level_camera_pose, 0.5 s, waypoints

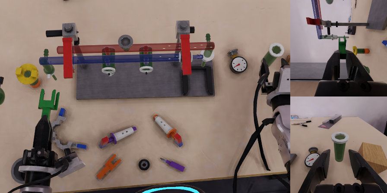R 305 870 339, -1 25 97, 100 2 1, 42. L -204 784 177, 5 2 100, 0 100 -2, 13. Camera 927, 0 96 28, 100 0 0
R576717335499525597600502501042 L449696294505502600500600498013

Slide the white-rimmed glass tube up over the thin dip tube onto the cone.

R576723340498526597600500502042 L449696294505502600500600498000
